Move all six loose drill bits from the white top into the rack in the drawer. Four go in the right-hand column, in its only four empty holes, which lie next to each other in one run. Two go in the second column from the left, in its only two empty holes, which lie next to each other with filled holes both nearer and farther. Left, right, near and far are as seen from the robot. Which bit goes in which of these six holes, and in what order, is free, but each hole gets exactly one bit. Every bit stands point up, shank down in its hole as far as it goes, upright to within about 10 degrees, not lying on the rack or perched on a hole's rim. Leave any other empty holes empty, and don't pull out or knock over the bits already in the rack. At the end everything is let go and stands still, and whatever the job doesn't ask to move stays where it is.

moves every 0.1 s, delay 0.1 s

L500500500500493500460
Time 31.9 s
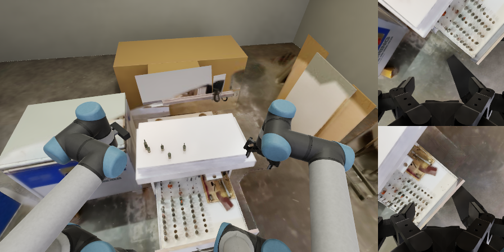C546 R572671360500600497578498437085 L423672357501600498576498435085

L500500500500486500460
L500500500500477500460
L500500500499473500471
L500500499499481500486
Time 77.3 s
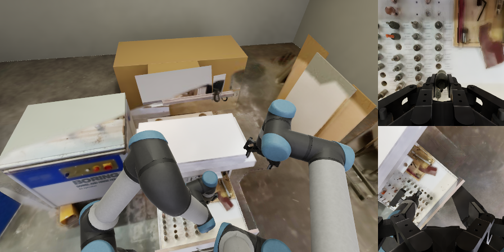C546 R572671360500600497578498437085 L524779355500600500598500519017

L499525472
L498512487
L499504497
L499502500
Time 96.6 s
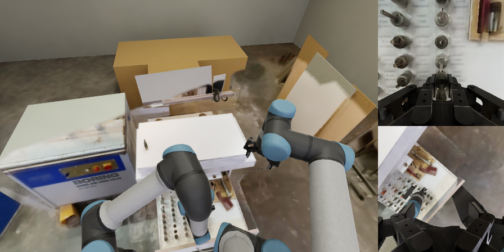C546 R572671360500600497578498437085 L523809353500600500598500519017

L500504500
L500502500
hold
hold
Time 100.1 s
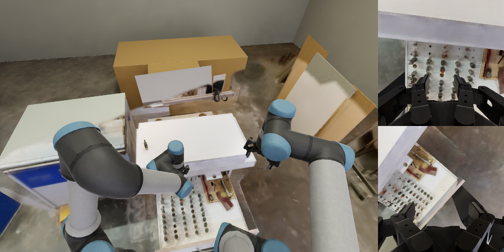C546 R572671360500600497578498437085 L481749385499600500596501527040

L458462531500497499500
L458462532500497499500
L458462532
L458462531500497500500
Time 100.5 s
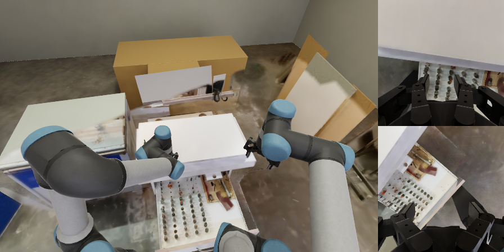C546 R572671360500600497578498437085 L468737395500600500595500530040

L458462531
L458463531500497500500
L457463532501497499500
L459465530501497499500
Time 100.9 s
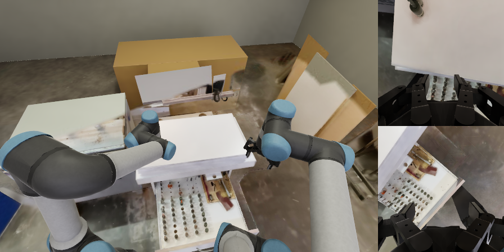C546 R572671360500600497578498437085 L451723408499600499594501534040

L462466529501497499500
L469473523
L475478518500497500500
L486489509
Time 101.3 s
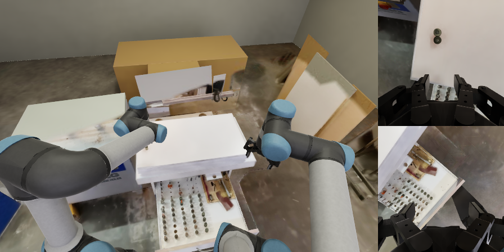C546 R572671360500600497578498437085 L439712418500600500593500537040

L494495504
hold
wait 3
L498517509
L492556526
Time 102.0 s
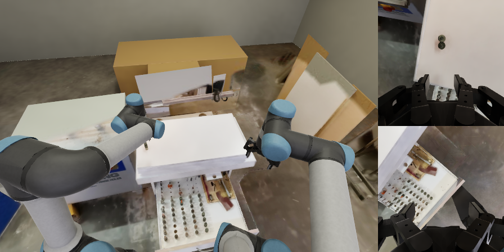C546 R572671360500600497578498437085 L435710420500600500592500538040

L485592538
L484588532
L491548516
L497512504
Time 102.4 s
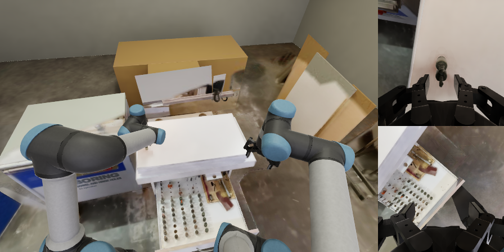C546 R572671360500600497578498437085 L431735430500600500592500538040

hold
hold
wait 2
L501499500500500500460
L501499500500500500460
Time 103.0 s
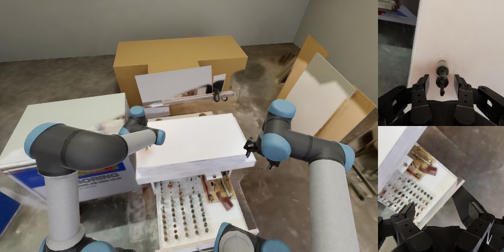C546 R572671360500600497578498437085 L431739431500600500592500538040

L501499500500500500460
L501499501500500500475
L501500500500500500483
L500500500500500500483
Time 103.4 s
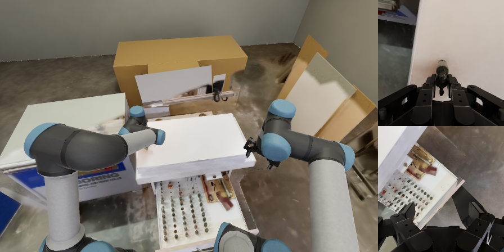C546 R572671360500600497578498437085 L431738431500600500592500538017

L500501500500500500483
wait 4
L501492499
L501484497
L503471494
L505463492
L510456483
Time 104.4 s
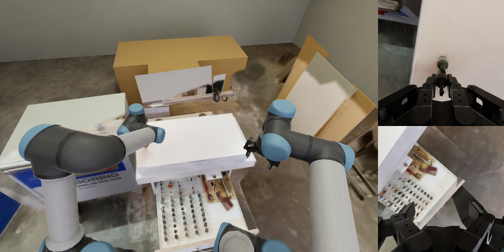C546 R572671360500600497578498437085 L431732430500600499592500539017

L513453476
L517455467
L519458463
L521462459
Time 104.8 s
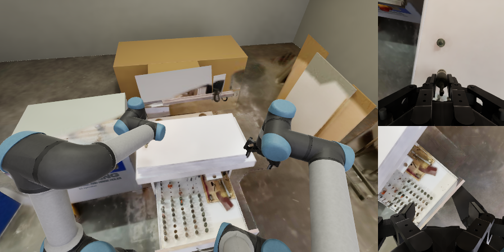C546 R572671360500600497578498437085 L436716421500600500592500539017

L521463458
L520467459
L519470460
L516477467
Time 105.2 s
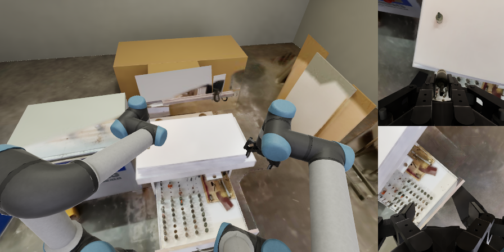C546 R572671360500600497578498437085 L443703406500600500592500539017

L513481472
L506491485
L502497492
L499501499
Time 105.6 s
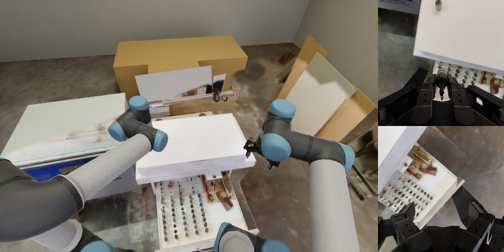C546 R572671360500600497578498437085 L447696398500600500592500539017

L500501498
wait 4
L502503500
L508511500
L518524500500501500490
L528538499500502500490
L536550496500503500490
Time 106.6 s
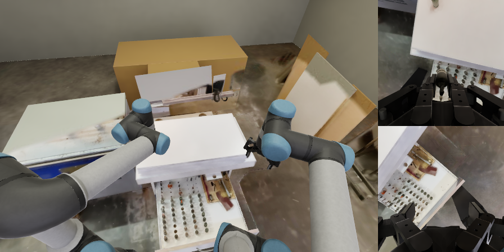C546 R572671360500600497578498437085 L451702398500600500593500538017

L542560492
L546568485499503500490
L548574478499503500490
L547577469499504500490
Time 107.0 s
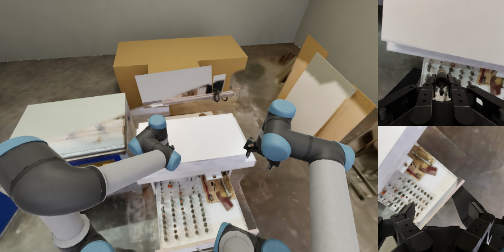C546 R572671360500600497578498437085 L466723394500600500594500535017

L544578461500504501490
L539577453500504501490
L533575446500504501490
L525570442500504500490
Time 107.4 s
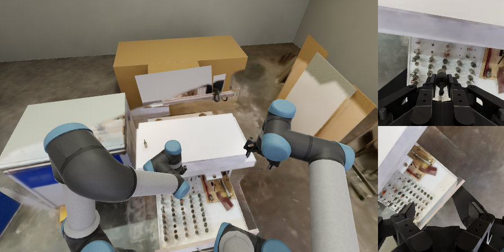C546 R572671360500600497578498437085 L482751379500600500595500530017

L516564439500504500490
L508556439500504500490
L502548440499503501490
L496540443499503501490
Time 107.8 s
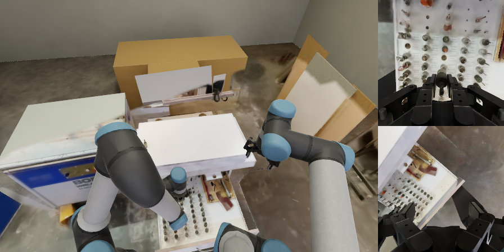C546 R572671360500600497578498437085 L487773357500600500597499525017

L492532447500503501490
L488525453500503500490
L487519460500503500490
L487513468
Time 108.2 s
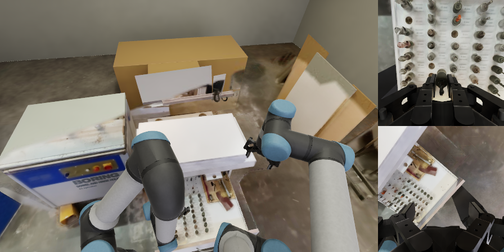C546 R572671360500600497578498437085 L485783341500600500598500522017

L489509474500502501490
L491506482
L493504489
L496502495
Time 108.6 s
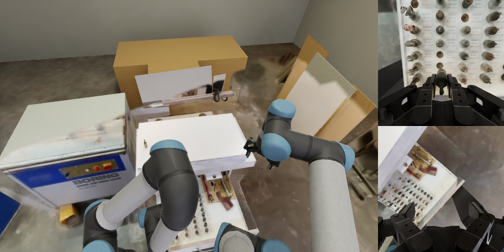C546 R572671360500600497578498437085 L481787330500600500598500520017

L498501498
hold
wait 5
L502510500
L503534500
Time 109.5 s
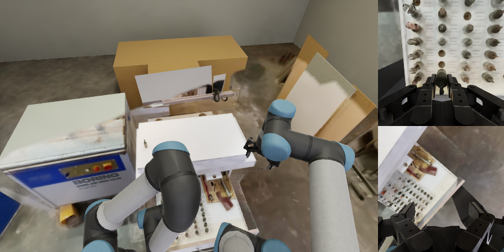C546 R572671360500600497578498437085 L480788329500600500598500520017

L502556498
L499553497
L499529498
L500508500
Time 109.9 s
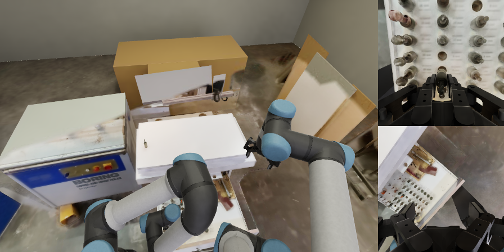C546 R572671360500600497578498437085 L480803329499600500598501520017

L502500501
L502500501
L502500501
L502500501
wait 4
L501501501
L501502501
L500503500
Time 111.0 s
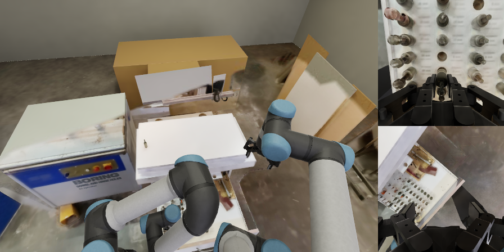C546 R572671360500600497578498437085 L480805329500600500598500519017

L499503500
L499503500
L500503500
L499504499
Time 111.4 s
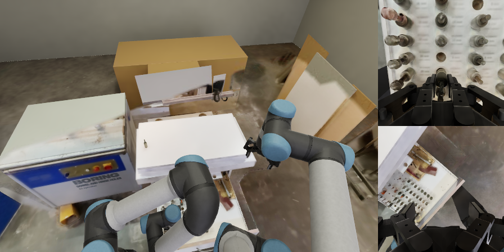C546 R572671360500600497578498437085 L480806329500600500598500519017

L499504499
L499503499
L499503500
L499504500
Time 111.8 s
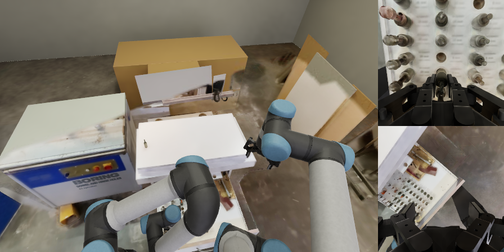C546 R572671360500600497578498437085 L480807329500600500598500519017

L500500500
L500500500
hold
hold
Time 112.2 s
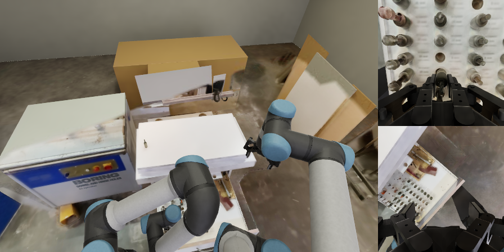C546 R572671360500600497578498437085 L481806329500600500598500519017

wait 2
L499499499
L499497499
L498496499
L497495499
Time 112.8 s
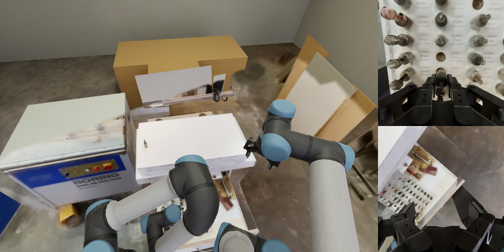C546 R572671360500600497578498437085 L480806329499600500598501520017

L497496499
L499497499
L500498500
L501498500
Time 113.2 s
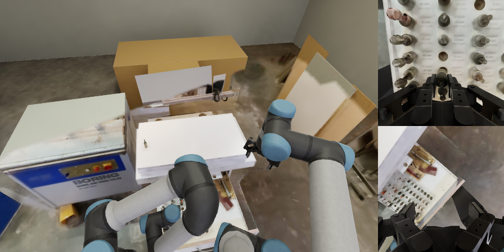C546 R572671360500600497578498437085 L479805329499600500598501520017

L501498500
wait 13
L500501500
L500502500
L500503500
L500503500
L501504500
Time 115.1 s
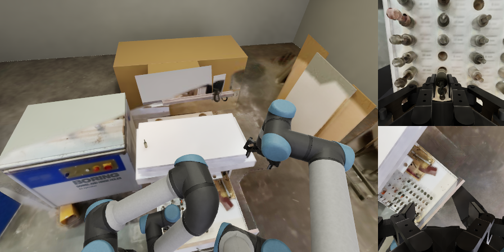C546 R572671360500600497578498437085 L480804329500600500598500520017

L501504500
L501504501
L500504501
L500504500
